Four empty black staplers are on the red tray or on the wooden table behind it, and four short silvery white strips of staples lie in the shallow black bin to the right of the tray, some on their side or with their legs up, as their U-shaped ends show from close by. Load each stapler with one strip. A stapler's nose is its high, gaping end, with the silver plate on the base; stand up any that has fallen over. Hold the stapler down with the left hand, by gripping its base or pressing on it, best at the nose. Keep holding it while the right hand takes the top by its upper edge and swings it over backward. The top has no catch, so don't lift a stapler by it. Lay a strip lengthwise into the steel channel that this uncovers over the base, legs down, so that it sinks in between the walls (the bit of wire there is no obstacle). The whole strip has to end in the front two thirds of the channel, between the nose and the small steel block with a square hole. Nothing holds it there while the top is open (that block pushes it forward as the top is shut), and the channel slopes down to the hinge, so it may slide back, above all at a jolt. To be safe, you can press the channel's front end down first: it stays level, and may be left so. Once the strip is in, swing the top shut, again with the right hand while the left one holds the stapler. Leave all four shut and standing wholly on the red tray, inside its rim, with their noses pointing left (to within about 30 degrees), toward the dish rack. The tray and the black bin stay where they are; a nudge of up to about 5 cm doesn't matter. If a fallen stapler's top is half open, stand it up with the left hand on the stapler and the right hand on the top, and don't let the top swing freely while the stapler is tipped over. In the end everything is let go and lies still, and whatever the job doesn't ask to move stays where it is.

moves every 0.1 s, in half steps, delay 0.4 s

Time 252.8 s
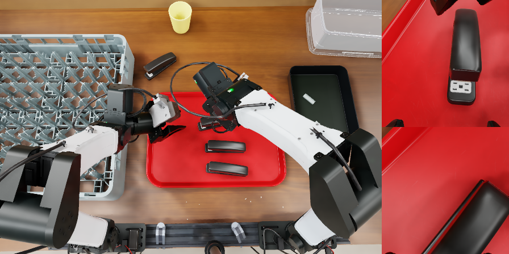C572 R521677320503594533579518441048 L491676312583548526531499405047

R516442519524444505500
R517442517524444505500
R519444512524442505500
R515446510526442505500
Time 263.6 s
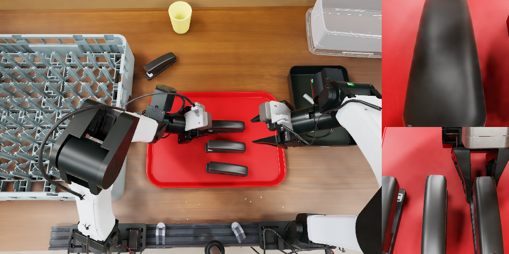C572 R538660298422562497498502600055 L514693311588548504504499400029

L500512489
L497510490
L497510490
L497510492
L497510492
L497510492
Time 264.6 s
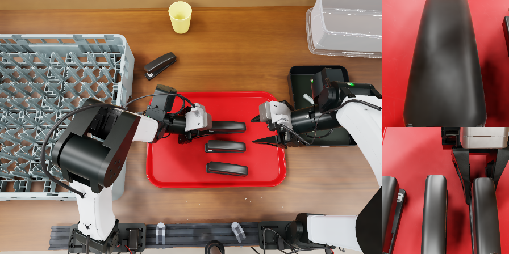C572 R537660298422562497498501600055 L514693310589546502502500400029

L496510494
L496510494
L496510494
R478522507496496500500 L496510494
R457542512491494501500 L496510494
R459540506489494500500 L496510494
R463536514489502500500 L496510494
R465530530494506500500 L496510494
R465532530491506501500 L496510494
R470528523489506500500 L496510494
R474518522493508502500 L496510494
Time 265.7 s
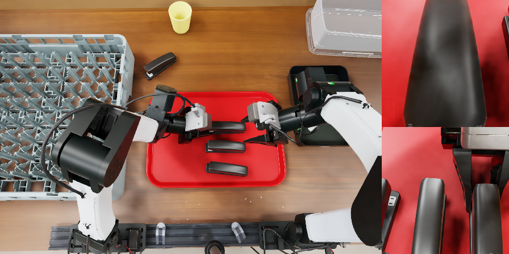C572 R532667301422563494493501600055 L514693310589546502502500400029

R479512522496506500500 L496510494
R482508519496506500500 L496510494
R485508516496506500500 L496510494
R487502517 L496510494
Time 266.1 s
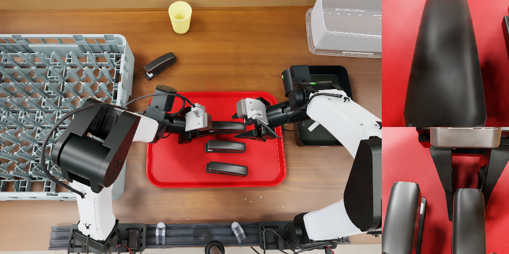C572 R527672306422563494494501600055 L514693310589546502502500400029

R487502517 L496510494
R487502518499504502500 L496510494
R487500523 L496510494
R491496518 L496510494
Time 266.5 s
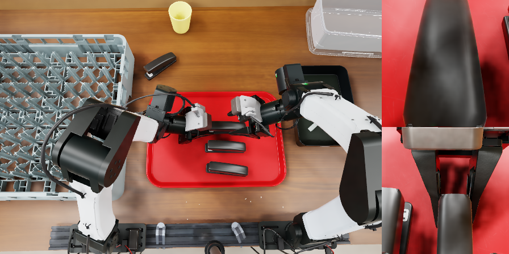C572 R525675308422563495496502600055 L514693310589546502502500400029

R492494514 L496510494
R494490515 L496510494
R494488515 L496510494
R494488515 L496510494
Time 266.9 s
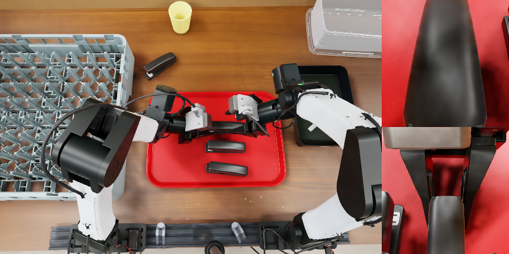C572 R523677309422563496497503600055 L514693310589546502502500400029

R494488515 L496510494
R495490513 L496510494
R496492509 L496510494
R499494504 L496510494
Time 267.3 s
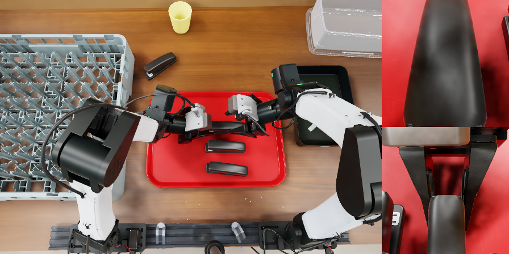C572 R523677309422562496497503600055 L514693310589546502502500400029

R497496501 L496510494
L496510494
L496510494
L496510494
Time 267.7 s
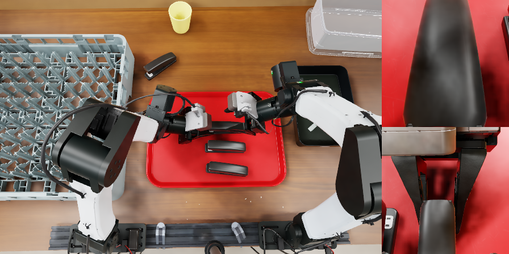C572 R523675311422562497498503600055 L514693310589546502502500400029

L496510494
R493514495498500499500 L496510494
R485530488 L496510494
R483540483494500498500 L496510494
R485548471486502497500 L496510494
R489550472486502497500 L496510494
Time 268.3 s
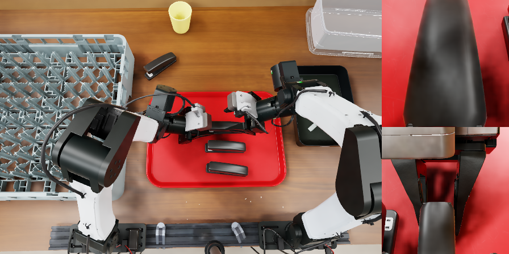C572 R522675311422562497498501600055 L514693310589546502502500400029

R490548475489502496500 L496510494
R497538475489502496500 L496510494
R498536476489502496500 L496510494
R500534478491502495500 L496510494
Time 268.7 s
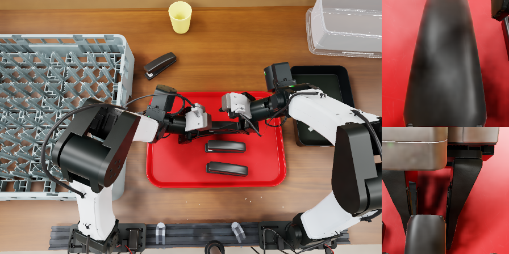C572 R518680312421561498497499600055 L514693310589546502502500400029

R500538478489502494500 L496510494
R500536477489502494500 L496510494
R503534482491504495500 L496510494
R501532485495504496500 L496510494
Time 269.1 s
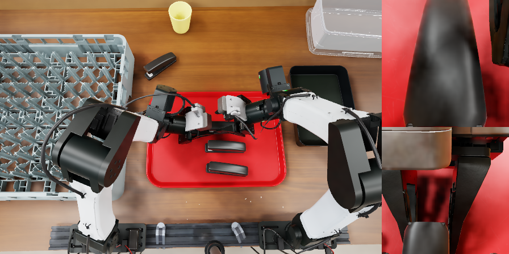C572 R516682312421561498497500600055 L514693310589546502502500400029

R502532488496504494500 L496510494
R505530482492504493500 L496510494
R508526479490504492500 L496510494
R510524480492502493500 L496510494
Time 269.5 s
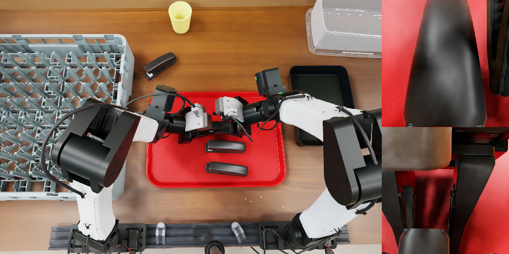C572 R515684312420560499498499600055 L514693310589546502502500400029

R511524483494502493500 L496510494
R511524483494502493500 L496510494
R512524481494502493500 L496510494
R509520486494502493500 L496510494
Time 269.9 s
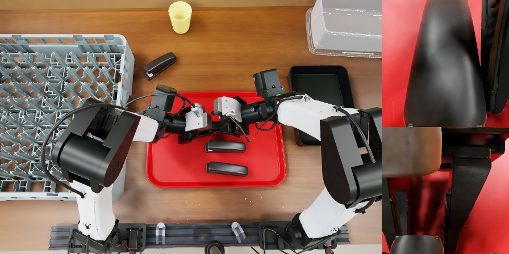C572 R514684312420560499498499600055 L514693310589546502502500400029

R507512494 L496510494
R505506498 L496510494
R503502497 L496510494
L496510494
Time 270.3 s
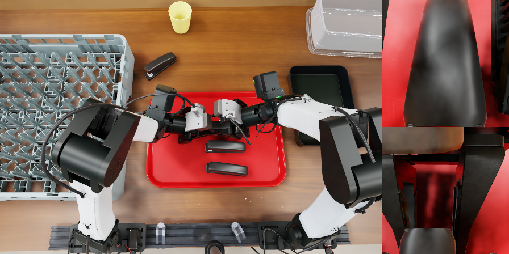C572 R515687310421562498499501600055 L514693310589546502502500400029

L496510494
L496510494
L496510494
R500500500500500500468 L496510494
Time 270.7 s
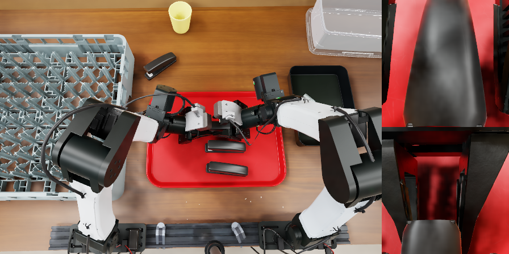C572 R515687310422563498499502600055 L514693310589546502502500400029

R500500500500500500468 L496510494
R500500500500500500485 L496510494
R500498504 L496510494
L496510494
L496510494
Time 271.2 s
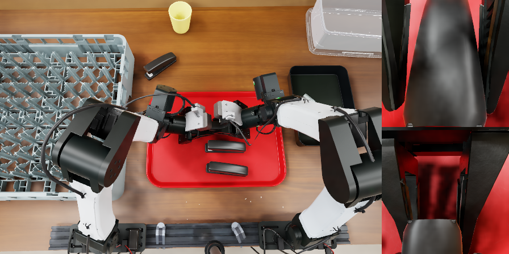C572 R515688310422563497499503600026 L514693310589546502502500400029

L496510494
L496510494
L496510494
L496510494
L496510494
L496510494
L496510494
L496510494
L496510494
L496510494
L496510494
L496510494
L496510494
R501484503 L496510494
R503468503 L496510494
R507454505 L496510494
R509442505506500502509 L496510494
R514434508507500503500 L495510496
R515430510509500504500 L494508498498496506490
R524432511510500502500 L494508498498496506490
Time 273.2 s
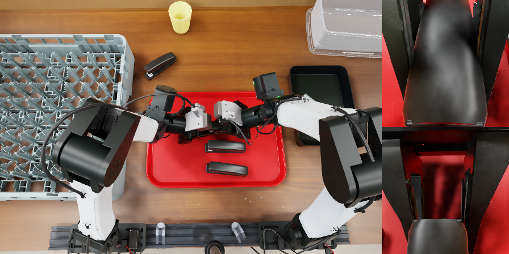C572 R516687309423564496499505600027 L514693310589546501502500400029

R529434513511500500500 L494508500498496506490
R535436515511500500500 L495508502499494504490
R539440517511500498500 L494508504499494504490
R542446518512502496500 L493508502498494506490
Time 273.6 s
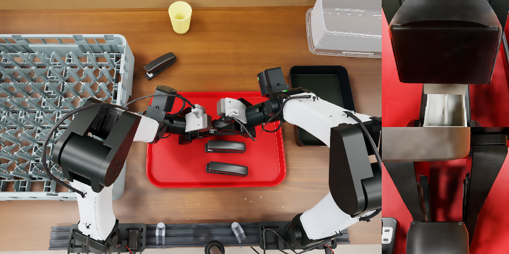C572 R520680308426567495498506600027 L515693309589545500500500400029

R549450518512504496500 L492508503498494506490
R551458517511504493500 L492508503500496506490
R554462516511504493500 L492508503500496506490
R556470517511502493500 L493508506502496505490
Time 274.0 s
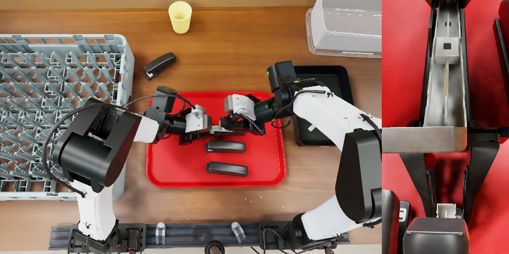C572 R526674308428569493497506600027 L515693309589545500500500400029

R560476516510504491500 L493508506502496505490
R560484516511504489500 L493508506502496505490
R561490514509504488500 L493508506502496505490
R561500514509502486500 L492508505504496506490
